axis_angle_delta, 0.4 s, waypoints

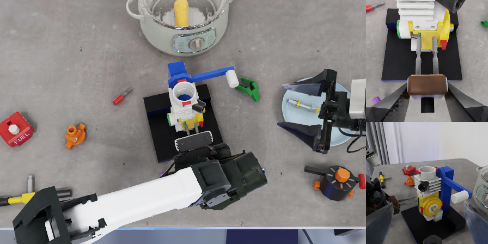R 318 -200 243, 26 95 -17, 96 -27 -3, 79. L 269 -33 124, 67 11 -73, 22 -97 6, 38. Camera 2 6 878, 41 -1 -91, -2 -100 0

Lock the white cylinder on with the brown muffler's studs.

right position: 0.0 0.0 0.0; rotation: -0.85 -0.44 -0.28 0.1; gripper: 8.0
left position: 0.6 0.3 0.1; rotation: 0.68 -0.72 0.15 2.9; gripper: 0.0
